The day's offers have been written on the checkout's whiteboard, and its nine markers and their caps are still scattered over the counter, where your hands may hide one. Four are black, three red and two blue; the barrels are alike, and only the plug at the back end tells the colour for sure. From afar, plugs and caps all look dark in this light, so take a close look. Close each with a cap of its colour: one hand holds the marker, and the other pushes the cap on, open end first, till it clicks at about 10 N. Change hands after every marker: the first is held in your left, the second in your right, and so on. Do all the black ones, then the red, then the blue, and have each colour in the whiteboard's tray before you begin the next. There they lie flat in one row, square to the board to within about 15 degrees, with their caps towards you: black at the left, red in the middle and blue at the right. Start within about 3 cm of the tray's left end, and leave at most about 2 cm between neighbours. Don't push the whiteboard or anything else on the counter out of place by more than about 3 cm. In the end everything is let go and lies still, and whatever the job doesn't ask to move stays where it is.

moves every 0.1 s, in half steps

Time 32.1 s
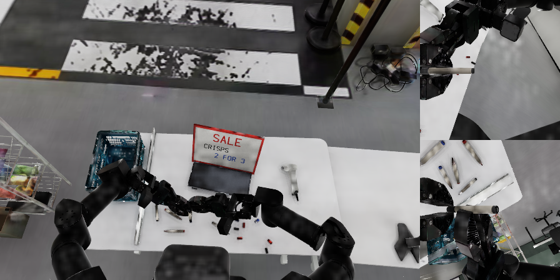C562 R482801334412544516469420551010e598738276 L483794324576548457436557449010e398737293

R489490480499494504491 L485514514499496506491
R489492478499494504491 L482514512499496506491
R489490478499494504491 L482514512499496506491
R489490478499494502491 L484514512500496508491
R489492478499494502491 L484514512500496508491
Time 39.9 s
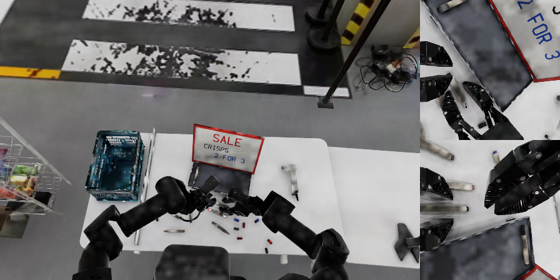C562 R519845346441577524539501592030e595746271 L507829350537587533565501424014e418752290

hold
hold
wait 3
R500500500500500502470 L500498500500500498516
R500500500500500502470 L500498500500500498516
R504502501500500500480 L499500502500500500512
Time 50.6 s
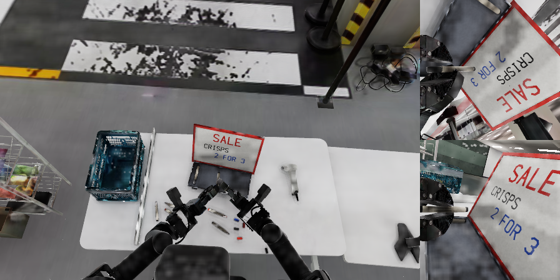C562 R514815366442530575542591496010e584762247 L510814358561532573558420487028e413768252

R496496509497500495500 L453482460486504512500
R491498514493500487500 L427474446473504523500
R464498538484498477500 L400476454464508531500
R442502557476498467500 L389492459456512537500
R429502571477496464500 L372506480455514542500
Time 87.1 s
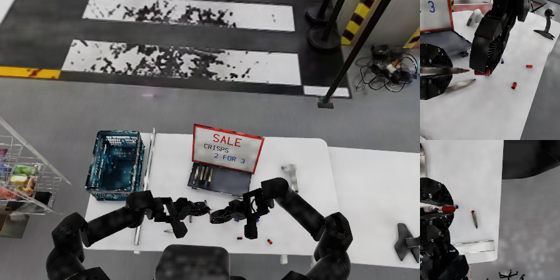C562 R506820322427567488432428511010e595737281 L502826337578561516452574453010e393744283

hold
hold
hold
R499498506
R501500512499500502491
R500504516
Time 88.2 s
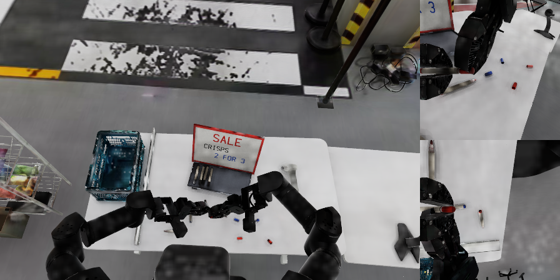C562 R505822329426566487433427511010e588737286 L502826337578561516452574453010e393744283

R490514537
R495512532 L505498495
R500508525 L510496489
R503506520 L513494487
R506504515 L515492484
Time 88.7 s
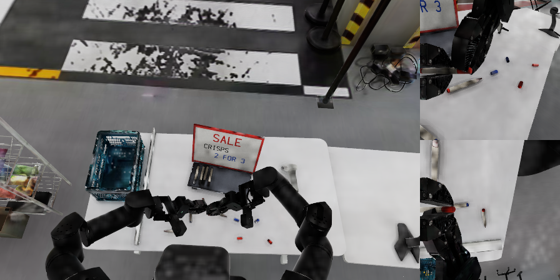C562 R502823332426565485433426511010e582738291 L500827339576562518451574453010e393743283

R506504515 L515492484
R506504515 L515492484
R506504515 L515492484
R506504515 L515492484
R506504515 L515494484
R506504515 L515494484
R506504515 L515492484
R506504515 L515492484
R506504515 L515494484
R506504515 L515494484
R510498498503504497507 L515492484499504496521
R514490482 L515492484499504496521
R510494483 L500488484500502498517
R498498490 L476486494500498500507
R496500501500500498500 L466448486485488506500
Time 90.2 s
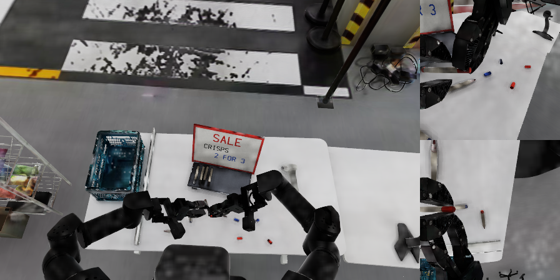C562 R505822330427567487432428511010e587737288 L499823335577562516452572451029e391743282

R499500504501502496500 L469412475469480509500
R504494559509512469500 L524420455459470508500
R511488613517522444500 L565452439451462512500
R507480648524524439500 L596490419448460513500
R505488655524524439500 L601512426452458514500e601582509
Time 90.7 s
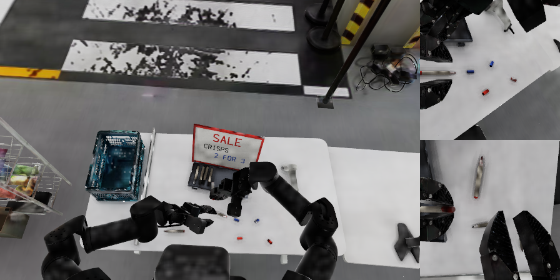C562 R508822349453588504413453516010e585734291 L507812324566574511466543416029e390743280

R503524631524522445500 L603546426452454516500e635596498
R505558608522522447500 L602570430450450516500
R505562548509512469500 L576594447459456516500
R498544511500504492500 L552606467469462516500
R513528503 L517590484479474513500
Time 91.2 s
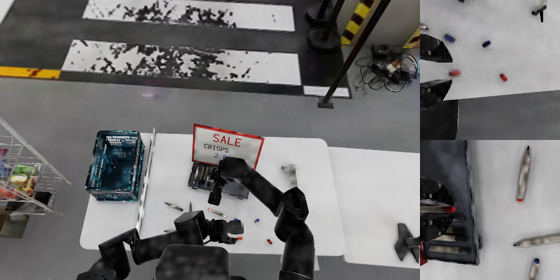C562 R509832371487597521405482524010e565735300 L532831308552585503500504400029e426764275

R505520497 L502562491488486509500
R501512496 L491534506495492505500
R503506495 L495514503
R501504498 L493506504
R501504498 L492504502
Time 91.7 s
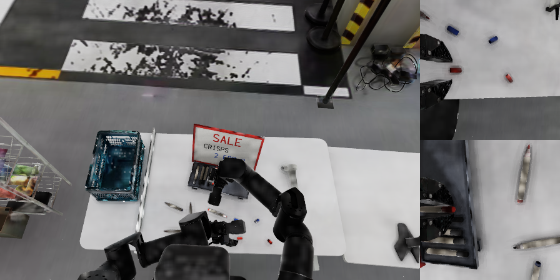C562 R509834371487597521405482524010e564736300 L532836308550586502505500400029e430765273

R501502498 L492504502
R501502498 L494504501
R501502498 L494504501
L496504501
L496502501
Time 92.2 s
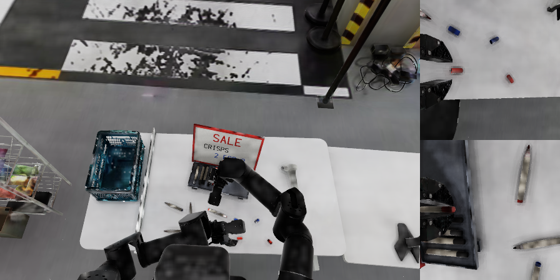C562 R509834371487597521405482524010e564736300 L532837308550587502505500400029e430765273

hold
hold
hold
hold
R500500498500500500514 L506502501
L510504500
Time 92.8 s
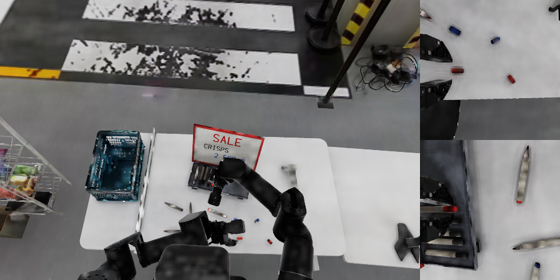C562 R509834371487597521405482524016e565735300 L532837308550587502505499400029e430765273

R500486498 L521506501
R501470498500500502495 L525508502
R509432487503476497492 L528512504
R520400479506454490493 L524516505
R530412480509436486500 L521520503
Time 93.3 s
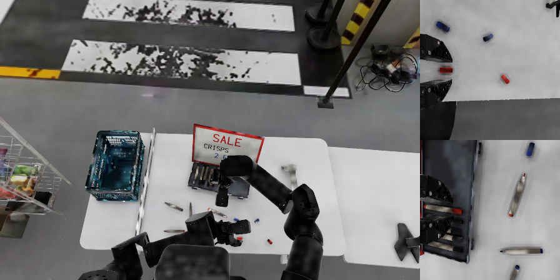C562 R512821366487597519401487502015e573730300 L538840308550587502505499400029e436765273

R536442477508424484500 L519522504
R539472476506428482500 L513524503
R535484483504434485500 L507524502e506496509
R520492489502454489500 L502518501e500494510
R507492496502472493500 L503510503
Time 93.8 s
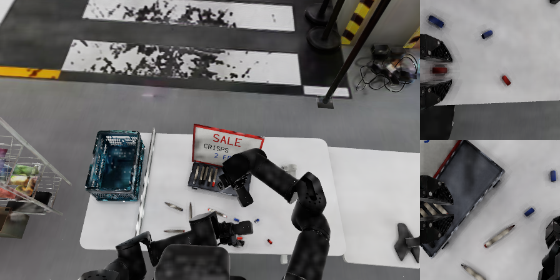C562 R520817361490598516414499449015e575719304 L540845308550587502505499400029e439765274

R498494500503486497500 L502506501
R498496500
R499496504
R499496504
R499496504
R499496504
R499498504
R499498502
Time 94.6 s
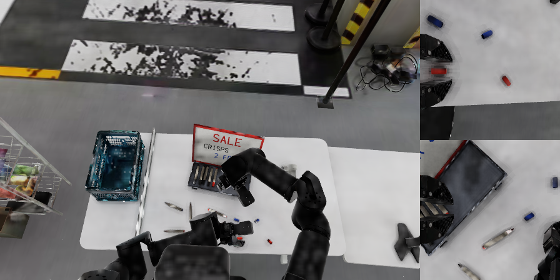C562 R520816361490598516416501446015e575718305 L541845308550587502505500400029e439765274

hold
hold
R500500500500500500516 L500500500502500500471
R500500500500500500515 L500500500502500500471
R500500500500500500512 L499500496500500500480
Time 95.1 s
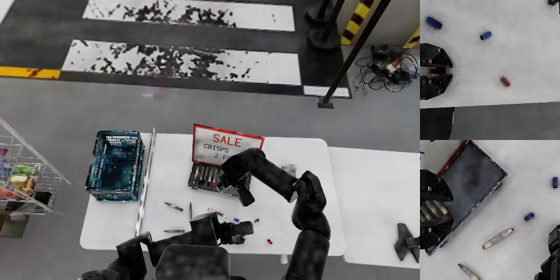C562 R520816361490598516416501446026e575718305 L541845309550586503505501400010e439765274

L497502497498500500491
L498486499498500500491
L498472500500498500491
L492434508511522493491
L484406512521546485491e416458568
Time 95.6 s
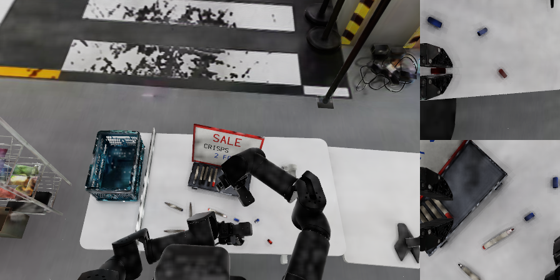C562 R520816361490598516416501446030e575718305 L539840306551586500499500400010e435764276

L461412526532560480491e382440574
L447426521536570477491
L432446518538568477491
L431454521539566474491
R497504486497488497500 L428464517539562474491
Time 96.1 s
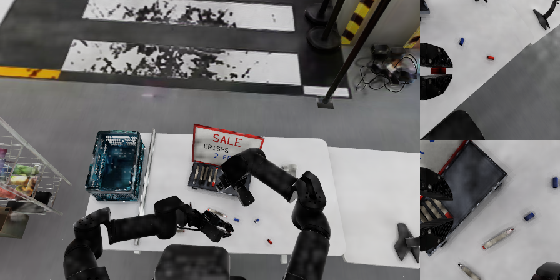C562 R520816360490598516417501445030e574718305 L524821311567573489445540427010e405747289

R493510473494476493500 L424472525541558474491
R481536429488450486500 L424474525542556469491
R474558393485432481500 L422478527544554469491
R472580392484434483500 L423482529548552468491
R481592414487446489500 L427482528547550466491
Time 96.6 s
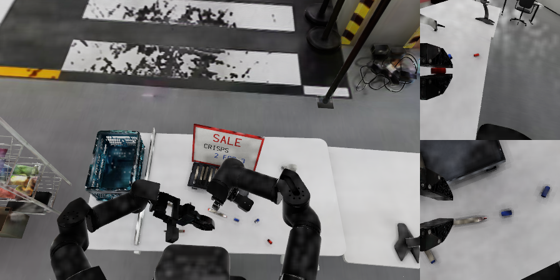C562 R514829342497600503451502413030e566719307 L505815315579558478439578485010e397738292

R494576448490466492500 L440484525541542467491e507490513
R501556469493482496500 L460484520538536470491e504496507
R503526495 L482488511525524477491
R505512495 L495492505515514486491
R501504498 L503492503509506494491
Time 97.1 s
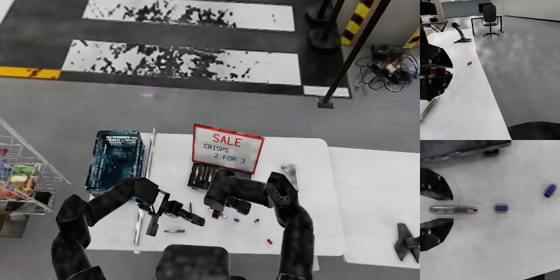C562 R514838337500600500462500407030e561722307 L497814318583548472455587519010e398736294

R501504498 L502494501
R501504498 L502494501
L502496501
L502496501
L502496501
L502496501
hold
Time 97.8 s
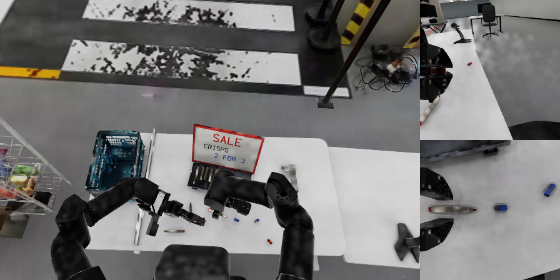C562 R514838337500600499462499408030e561722307 L497813318583548472456587520010e398736294

hold
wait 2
R500508500
R500518500
R501532498
R501542498
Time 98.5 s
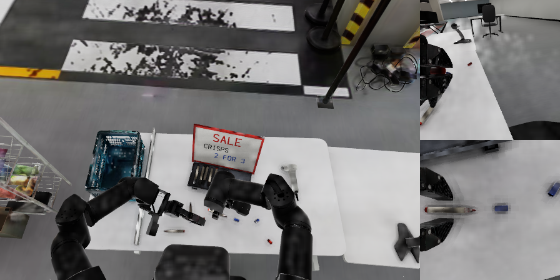C562 R514843337499600500462499407030e560724307 L497813318583548472456587520010e398736294

R501534498
R501522498
R502508501
hold
Re503508495
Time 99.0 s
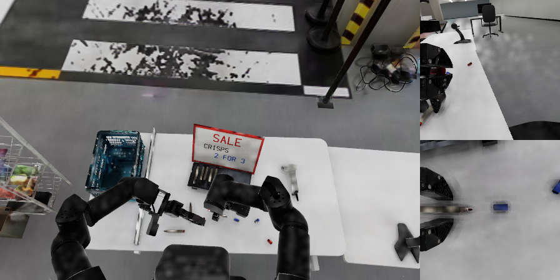C562 R514847337500600500462500407030e558727306 L497813318583548472456587520010e398736294

Re503508495
R499500496
hold
hold
hold
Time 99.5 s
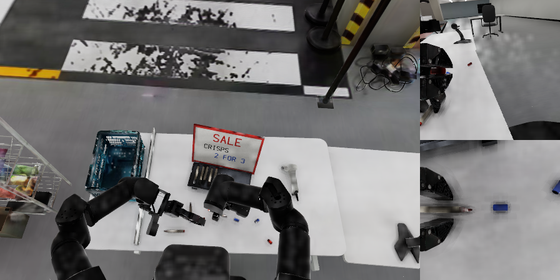C562 R514847337500600499462499408030e558728305 L497813318583548472456587520010e398736294

hold
hold
hold
R500502498502502500470
R500502500502502500470
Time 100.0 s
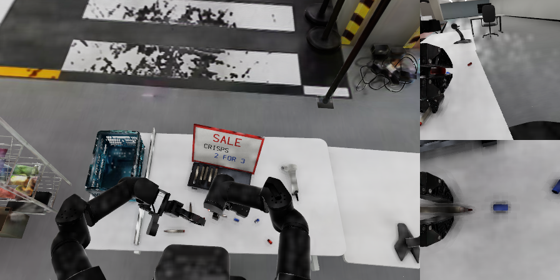C562 R514847337500600500461500408021e559728305 L497813318583548472456587520010e398736294

R500502500500500500480
R505504503500500500491
R505488503502500500491
R502472501501500498491
R494424510502518518491 L524514496500506508491
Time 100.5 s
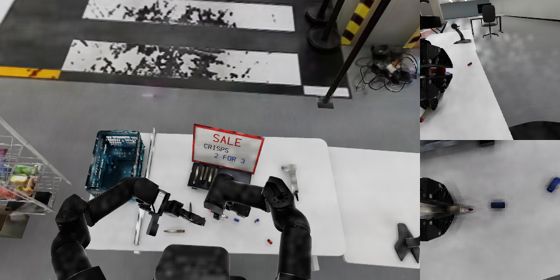C562 R513843335498600499459498409010e563726304 L498814318582549471455587520010e399736295

R485388522506536540491 L550528492502512518491
R489388538503548555491 L541516509501510514491
R474404535497552564491 L515504527500504510491
R476426530487554567491 L498504527501500506491
R477438526481552566491e574530431 L498502509
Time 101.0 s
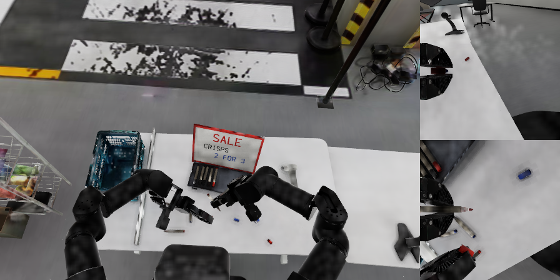C562 R508820342453588505435469431010e590723294 L505815321576556467450583525010e410735301

R481452523477548565491e550538436 L494506499
R484460518473546566491 L496504499
R493480498469538561491 L496504499
R499496480468532555491 L496504501
R504510474479518532491 L496504501
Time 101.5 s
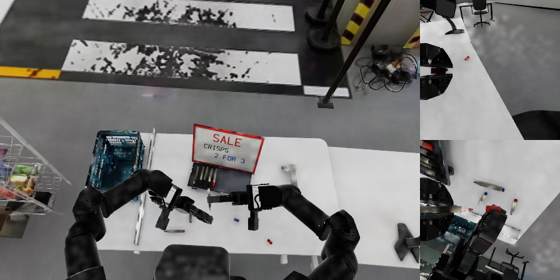C562 R503810341413548511451418470010e599732280 L505816321576556467449583524010e409735301

R506516476492508510491
R502506491
R499502496
hold
hold
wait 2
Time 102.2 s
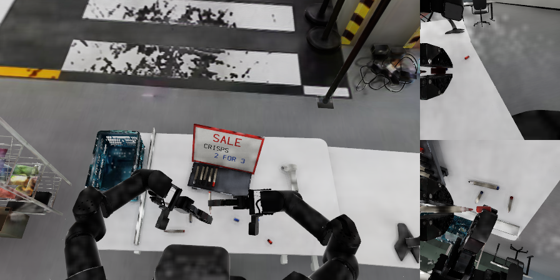C562 R504812339412546512453416473010e600734278 L505816321576556467449582524010e409735301

hold
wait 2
L499500502
L497500505
L498498511
L501494514
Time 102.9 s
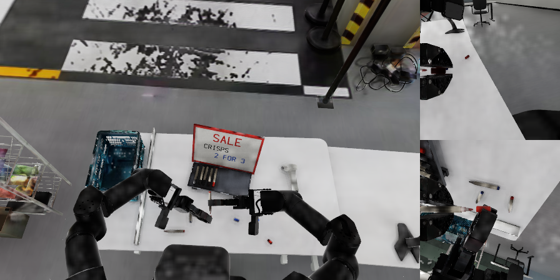C562 R504811339412546512452416473010e600734278 L504816322576556467449583524010e411735301

L501492522
L499490529
L500488541
L499486548
L500488541
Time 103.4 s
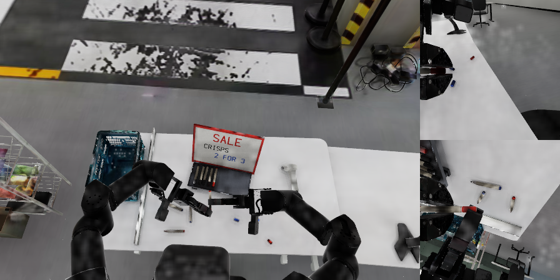C562 R504811340412546513452416473010e600734278 L504814328575556466449583524010e416732305

R501502494 L498490535
R500504490 L499492531
R499506488 L498494527504496501491
R499506486 L499494521
R499506486 L499494521
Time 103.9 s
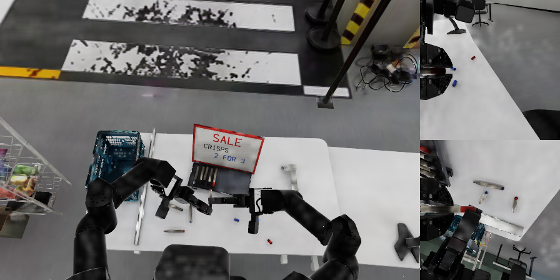C562 R504811341412546514452417472010e600734278 L504814329575556465449583523010e418731306

R497506486 L499494521
R497506486 L499494521
R499506486 L499494521
R499506486 L499494521
R499506486 L499494521
R499506486 L499494521
R497506486 L499494521
R497506486 L499494521
R499506486 L499494521
R499506486496496499507 L499500502504496499521
R499506486 L499506486504496499521
R497506488 L488496493504498499517
R501498506 L483482498500502498507
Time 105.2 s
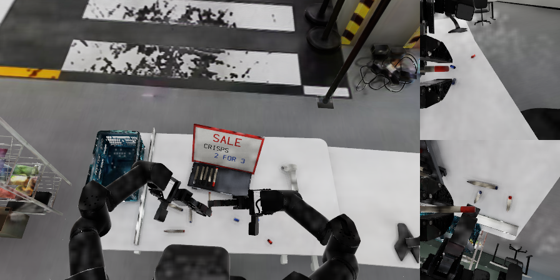C562 R503812338412546511453416473010e599734279 L502814328575557467448582524028e412731304

R507502519497506488500 L454464515519510502500
R509504531493512479500 L428454517538518505500
R521510579488520460500 L421472498555530507500
R533524620482530443500 L428500474564540509500
R540528647486534442500 L433526452561548512500
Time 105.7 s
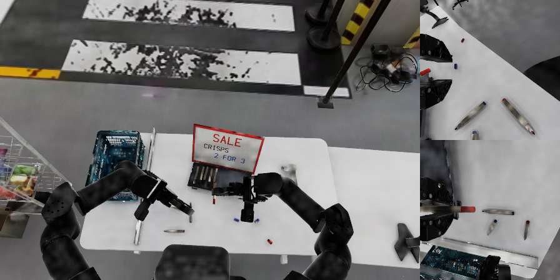C562 R510818356437575519423436494010e592732287 L482812329563575479453558567029e392723297

R543542642486536444500 L436540450559550515500
R535568609488534451500 L442554446556552517500
R524582581492528459500 L443568444552554520500
R517572537496516476500 L456576447544552520500
R510542514500506492500 L464582453536548522500
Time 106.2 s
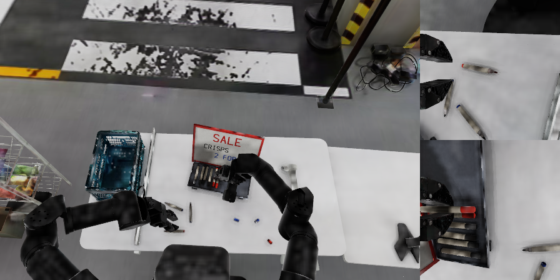C562 R515834377470592523408465517010e568733301 L466829320540592497487509599029e382722289

R511526503 L480566468522534515500
R501518498 L496546476510520508500e510522498
R502510500 L499520494507508504500e505516497
R504504499 L501506494
R504502499 L504498501
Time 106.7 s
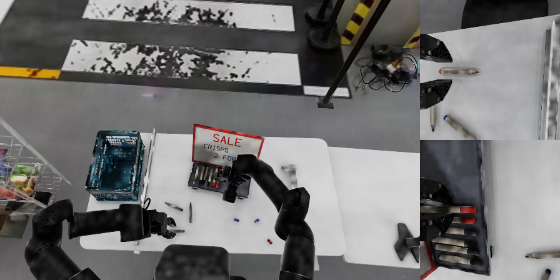C562 R516836377470592523408466518010e565734301 L464838316534594500500500600029e384725289

R504502499 L504498501
R504502499 L504498501
R504502499
R504502499
hold
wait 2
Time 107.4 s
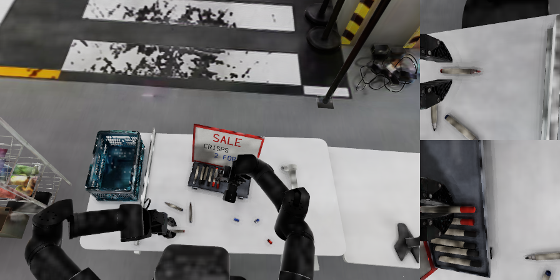C562 R516837377470593523408466518010e565734301 L464837316534594501500499600029e384725289

hold
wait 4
R500500498500500500514 L500504502498502499500
L500510502
R500484498 L495524505
R505472497500500500495 L496532501
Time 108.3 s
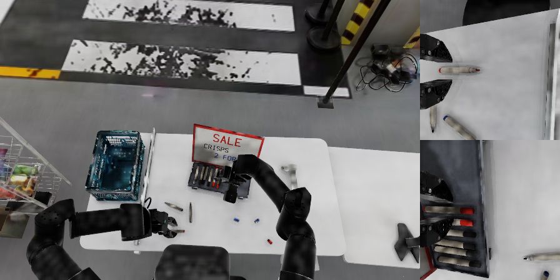C562 R517835376471593523407467518022e568733300 L465840317535594499501500600029e385726289

R525442469498484492492 L496534499
R546420442498470482493 L496530501
R567430418497460478500 L494522501
R572456396495456479500 L494514501
R583484383492456477500 L496508501
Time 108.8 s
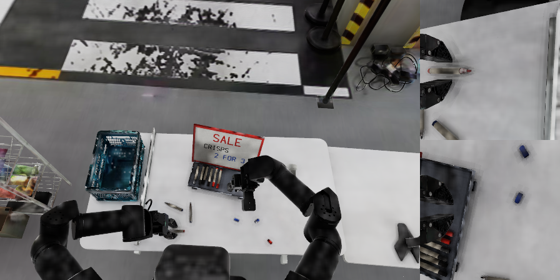C562 R534823356484598511402485490015e587725295 L464845316535594499501501600029e386729289

R582494381490458478500 L498504500
R582504381489458480500
R583510383489458482500 L496502501
R581520384486458483500 L496502501
R579528382484458483500e530506464
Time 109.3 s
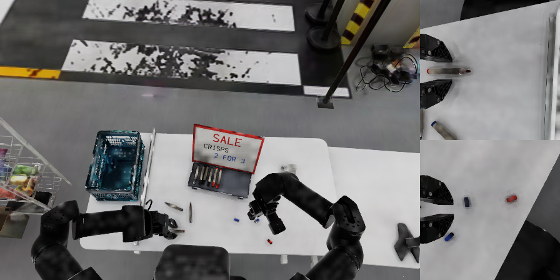C562 R557827326501600497411500454015e600722286 L464845316535594499501501600029e386729289

R569542395482458486500e516514473
R557554404481460488500
R533546439486472491500
R510538465490482494500
R500520490496492499500
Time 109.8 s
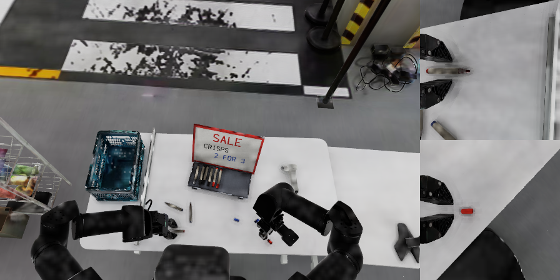C562 R567837310512599488426500433015e600725284 L464845316535594499501501600029e386729289

R498508492
hold
hold
hold
R504506491500498500516
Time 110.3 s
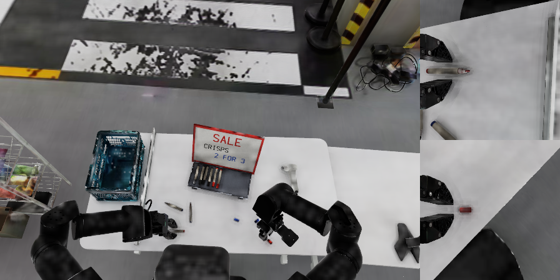C562 R567838310512598487426500433015e600725284 L464845316535594499501500600029e386729289

R510512483502496500516
R513528478500498502512
R511542479
R508536484
R504524491
